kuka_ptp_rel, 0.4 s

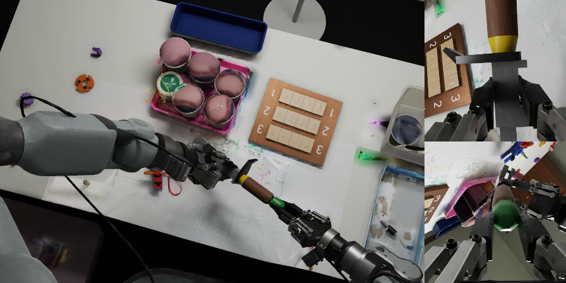R joints -49 30 -47 94 -105 -13 22, 297 -69 158, 40 84 -36, -57 54 62, 26. L joints 3 -44 87 -90 -12 -7 9, 352 52 107, 15 -64 -75, -89 25 -39, 24. Camera 142 42 1317, 22 6 -97, 26 -97 0

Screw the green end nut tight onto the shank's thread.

R: PTP_REL {A1 -2.88, A2 1.26, A3 4.97, A4 -1.61, A5 35.54, A6 21.50, A7 2.46}
R: GRIP(0.0)
L: GRIP(0.0)
